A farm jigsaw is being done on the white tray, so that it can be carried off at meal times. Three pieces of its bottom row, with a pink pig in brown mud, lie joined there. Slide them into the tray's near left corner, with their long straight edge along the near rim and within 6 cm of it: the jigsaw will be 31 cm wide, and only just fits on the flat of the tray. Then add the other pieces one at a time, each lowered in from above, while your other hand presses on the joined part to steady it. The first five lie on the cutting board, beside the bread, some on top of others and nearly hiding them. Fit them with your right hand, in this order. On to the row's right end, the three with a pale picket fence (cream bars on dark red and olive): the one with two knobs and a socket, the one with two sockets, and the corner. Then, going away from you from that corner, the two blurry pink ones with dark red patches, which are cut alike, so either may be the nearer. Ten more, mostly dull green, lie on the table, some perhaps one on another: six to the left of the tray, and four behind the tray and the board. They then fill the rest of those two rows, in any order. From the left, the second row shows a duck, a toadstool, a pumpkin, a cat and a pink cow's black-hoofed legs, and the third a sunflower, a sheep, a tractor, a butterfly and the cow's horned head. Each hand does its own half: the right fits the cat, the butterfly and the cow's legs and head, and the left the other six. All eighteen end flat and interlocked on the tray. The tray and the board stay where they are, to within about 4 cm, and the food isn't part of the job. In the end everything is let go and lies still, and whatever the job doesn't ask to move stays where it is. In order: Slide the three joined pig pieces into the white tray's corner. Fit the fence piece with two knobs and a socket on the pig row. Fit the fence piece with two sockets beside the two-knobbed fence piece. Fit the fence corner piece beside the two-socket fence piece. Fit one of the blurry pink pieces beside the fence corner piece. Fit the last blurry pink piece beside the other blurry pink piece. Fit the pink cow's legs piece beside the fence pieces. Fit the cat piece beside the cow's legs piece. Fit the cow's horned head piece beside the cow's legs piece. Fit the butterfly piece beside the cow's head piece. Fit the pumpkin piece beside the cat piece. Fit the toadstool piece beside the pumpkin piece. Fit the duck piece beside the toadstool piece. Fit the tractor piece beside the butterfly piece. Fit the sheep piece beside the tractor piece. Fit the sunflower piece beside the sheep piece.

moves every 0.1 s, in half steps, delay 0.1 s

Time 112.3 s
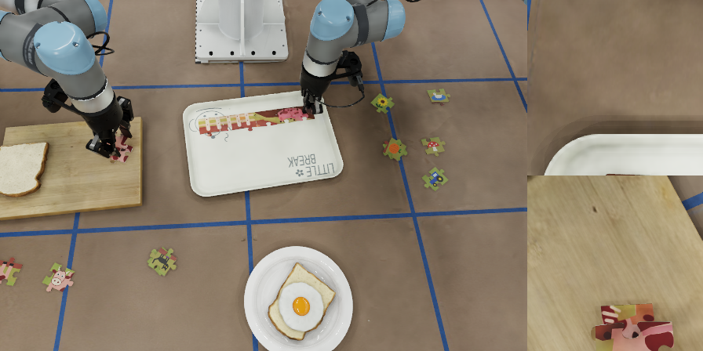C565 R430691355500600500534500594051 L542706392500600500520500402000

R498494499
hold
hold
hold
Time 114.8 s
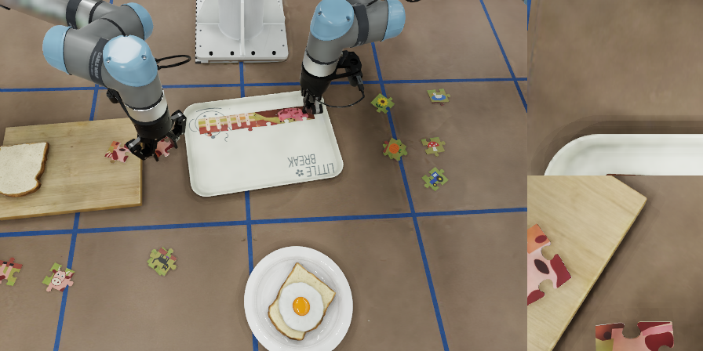C565 R456696354500600500578500562051 L542706392500600500520500402000

R633508514500574500490
R623504514500566500490
R607500514500558500490
R588498512500548500490
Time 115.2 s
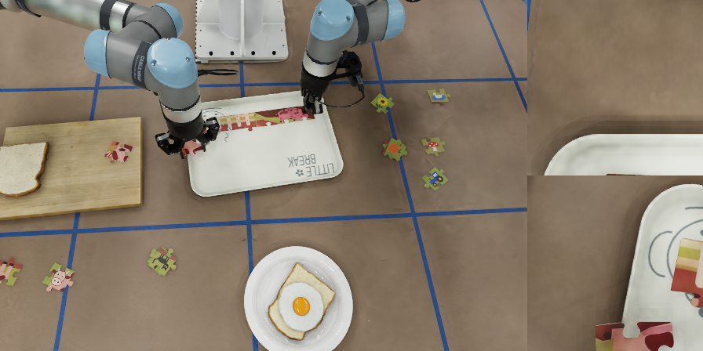C565 R471698355500600500594500535051 L542706392500600500520500402000

R565498511500534500490
R543498508500522500490
R524498504500512500490
R514498502500506500490
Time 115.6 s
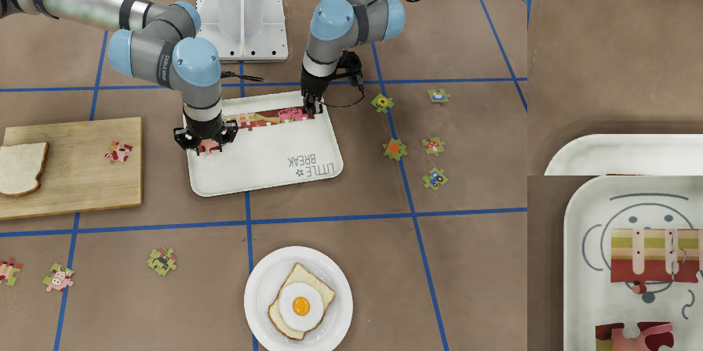C565 R480698357500600500598500520051 L542706392500600500520500402000

R508498501
R504498500
R503498499
hold
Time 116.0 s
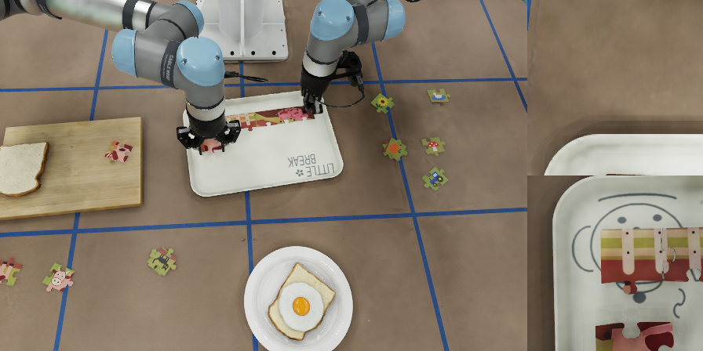C565 R481698357500600500598500518051 L542706392500600500520500402000

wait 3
R497514512
R493542536
R492556549
R492552544
R493538532
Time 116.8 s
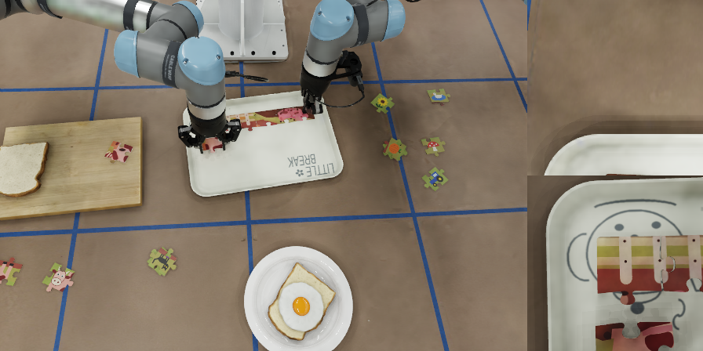C565 R481701360500600500598500518051 L542706392500600500520500402000

R494522519
R495512511
R495508507
R497504503
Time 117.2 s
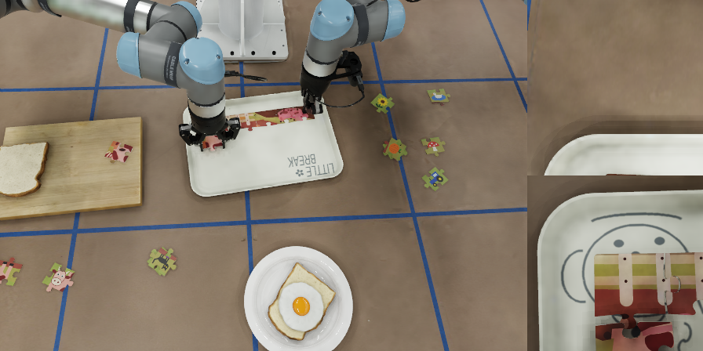C565 R481704363500600500598500518051 L542706392500600500520500402000

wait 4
R501500498
R501502498
R500504500
R500506500
R500506500
R500506500
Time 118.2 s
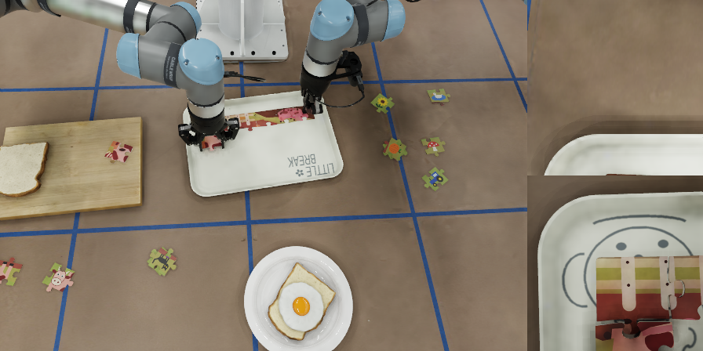C565 R480705363500600500598500518051 L542706392500600500520500402000

R500504500
hold
hold
hold
hold
hold
L504502500
L504502500
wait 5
R500500500500502500514
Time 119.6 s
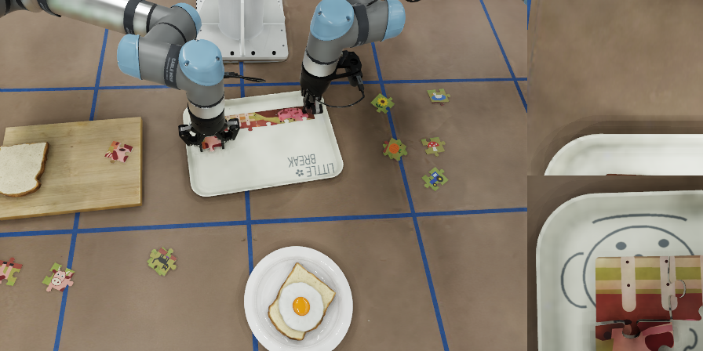C565 R480705363500600500598500518051 L542706392500600500520500402000

R500500500500502500512
R500500500500502500512
R500500500500500500512
R500490500
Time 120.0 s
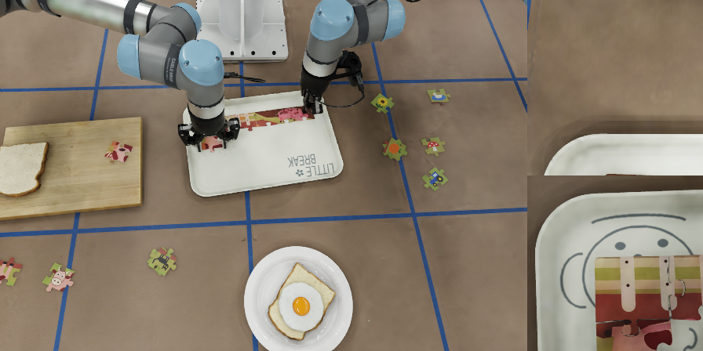C565 R480705363500600500598500517062 L542706392500600500520500402000

R500480500
R500460500
R500442500
R501428498
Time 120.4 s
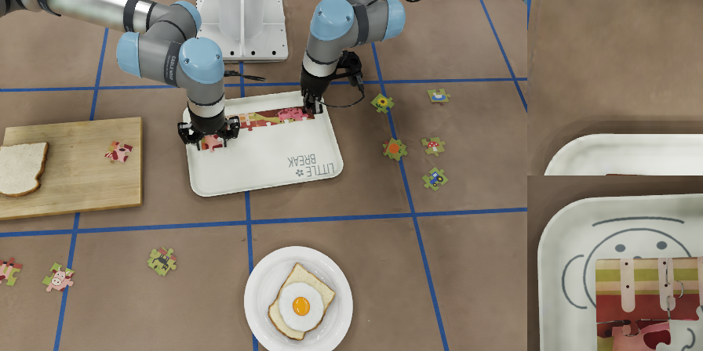C565 R480704363499600500598500518063 L542706392500600500520500402000

R502420496
R502436496
R503454497
R503470497
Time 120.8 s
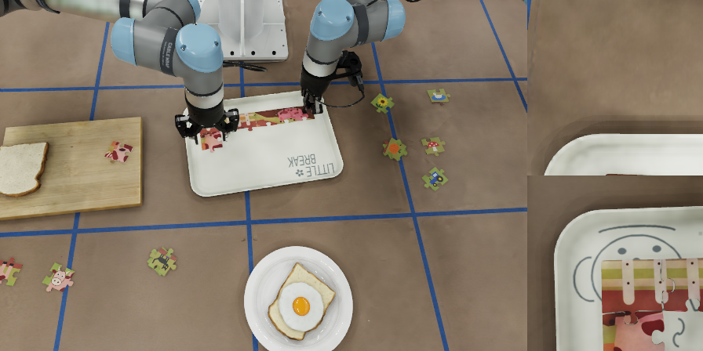C565 R480696363499600501598501518063 L542706392500600500520500402000

R503482497
R503490497
R503496499
hold
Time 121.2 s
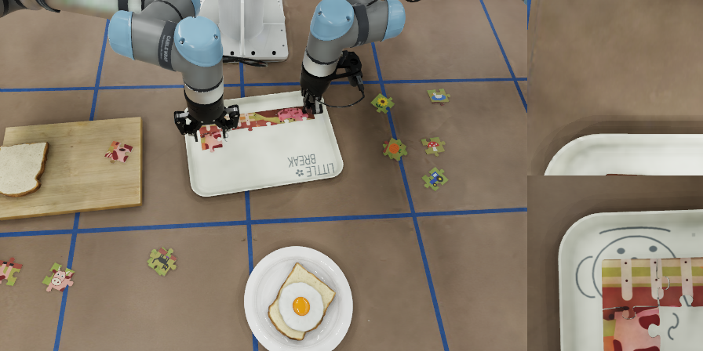C565 R480693363499600500598500518063 L542706392500600500520500402000

hold
R500504500
R500504500
R498504499
R498504499
R498504499
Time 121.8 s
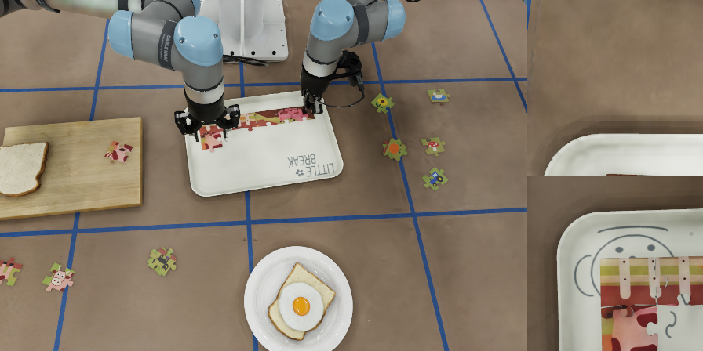C565 R480693363500600500598500518063 L542706392500600500520500402000

hold
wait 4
R464502482500508500500
R376508440500528500500
R260508396499552502500
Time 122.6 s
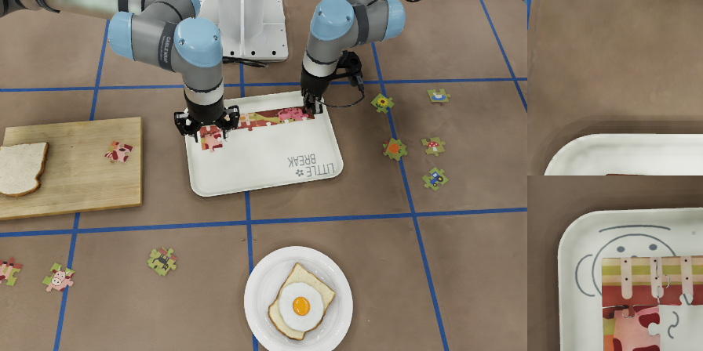C565 R479693362500600500599500517063 L542706392500600500520500402000

R276504403500550500500
R205492392500564500500
R274490424498550499500
R245478429498556499500
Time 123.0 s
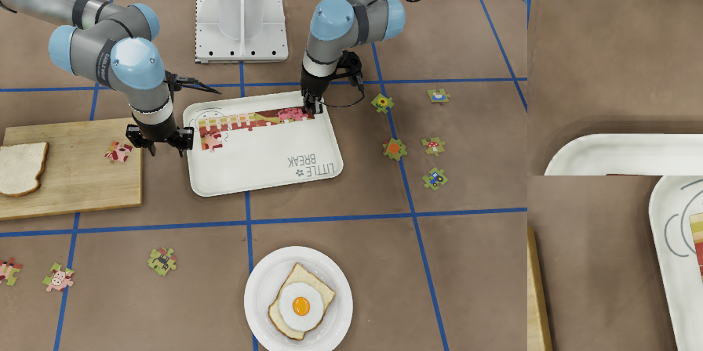C565 R452694350499600500600501496063 L542706392500600500520500402000

R277474447499550497500
R332478464499538497500
R390482478501526498500
R439488489500514500500
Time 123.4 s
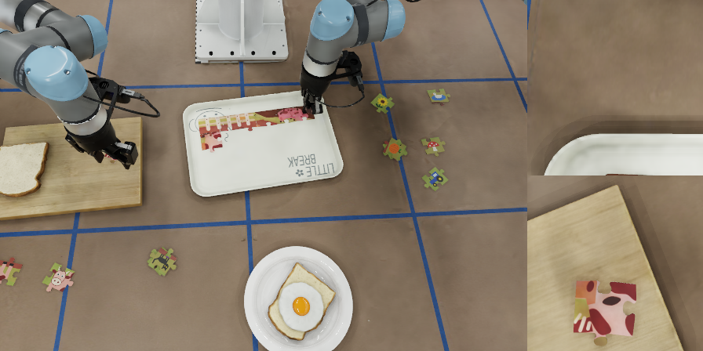C565 R425692343500600500597500476063 L542706392500600500520500402000

R472494494500508500500
R488496497
R494498499
hold
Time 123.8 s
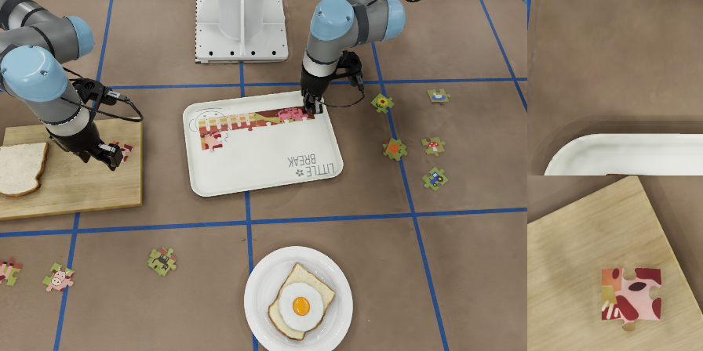C565 R420691342500600500596500471063 L542706392500600500520500402000

hold
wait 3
R508522517
R520560550500502500500
R524580569
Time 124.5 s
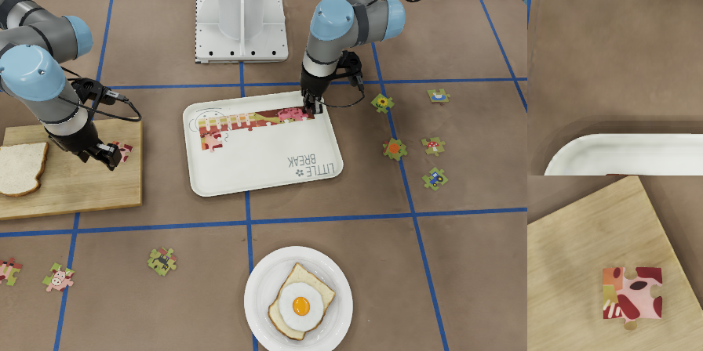C565 R420692343500600500596500471063 L542706392500600500520500402000

R520574563
R512554547
R508532527
R503518514
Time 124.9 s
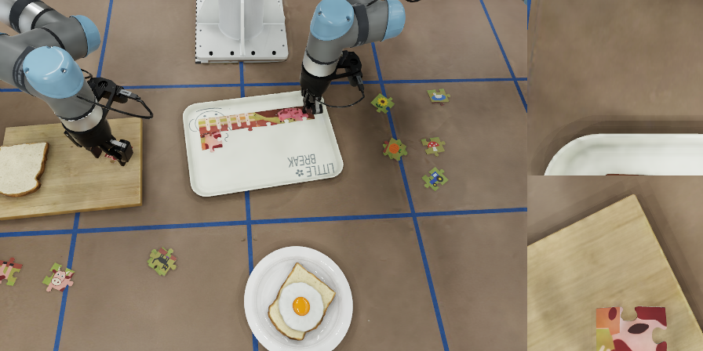C565 R423699350500600500595500470063 L542706392500600500520500402000

R501512507
R498508504
R498506504
hold
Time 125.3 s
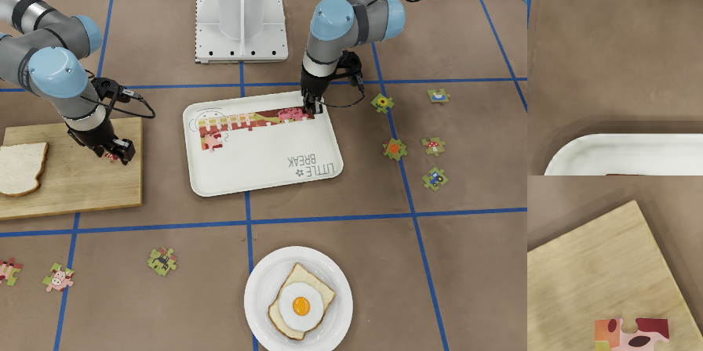C565 R423701351500600500595500470063 L542706392500600500520500402000

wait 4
R501500498
R500502500
R500504500
R500506500
R500506500
R500508500
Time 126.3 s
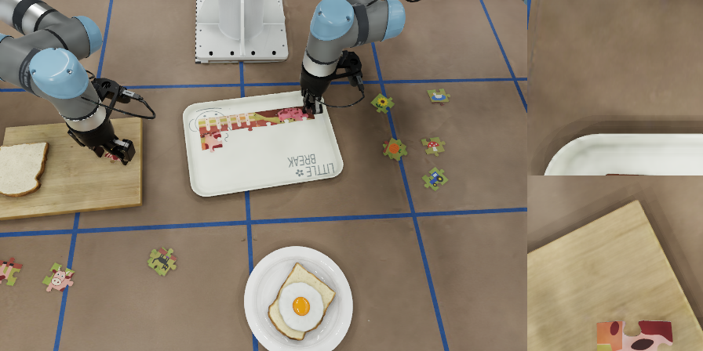C565 R423702351500600500595500470063 L542706392500600500520500402000

R500506500
R502504501
hold
hold
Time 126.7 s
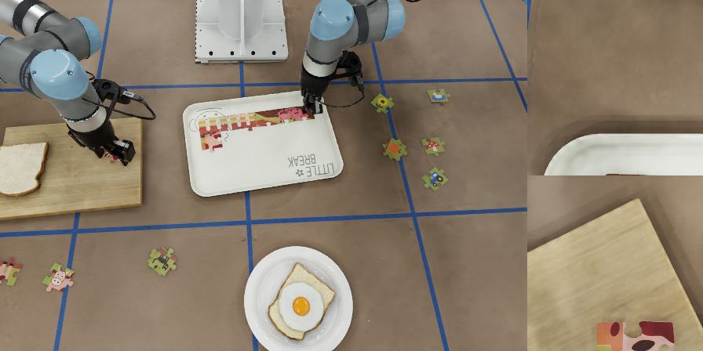C565 R422702351500600500595500470063 L542706392500600500520500402000

R502502501500502500494
R502500501500500500494 L504502500
R500500500500502500494 L504502500
L504502500
R500500500500500500495 L504502500
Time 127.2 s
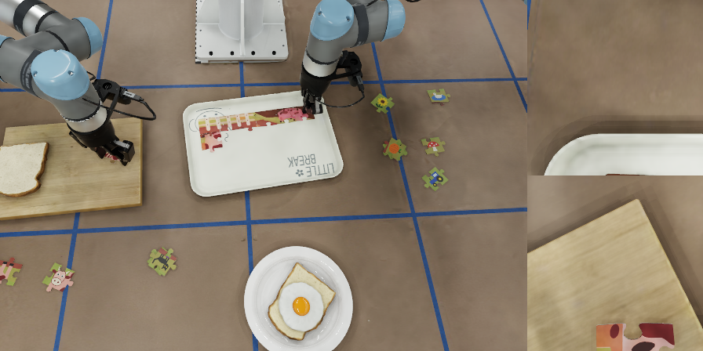C565 R423703351500600500595500469057 L542706392500600500520500402000

R500500500500500500495 L504502500
R500500500500500500495
L504502500
R497500501500500500494
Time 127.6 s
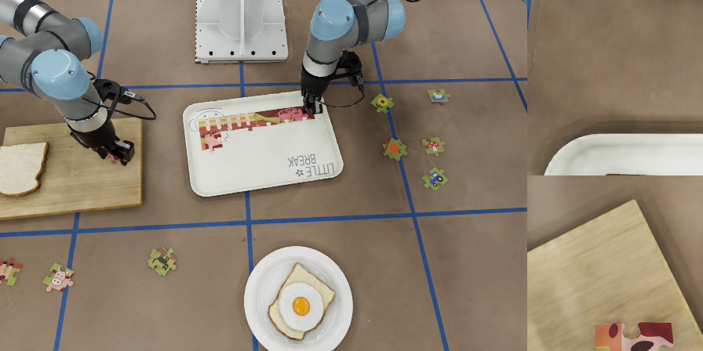C565 R423703351500600500595500469052 L542706392500600500520500402000

R497500501500500500494
R497500501500500500494 L504502500
hold
hold
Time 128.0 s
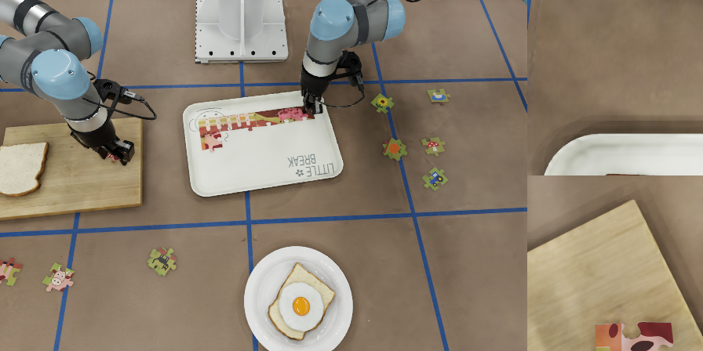C565 R423702351500600500595500469051 L542706392500600500520500402000

L504502500
L504502500
L504502500
L504502500
L504502500
R496492500 L504502500
R496482500
R496464500 L504502500
R498446499 L504502500
R498434499 L504502500
R498428499 L504502500
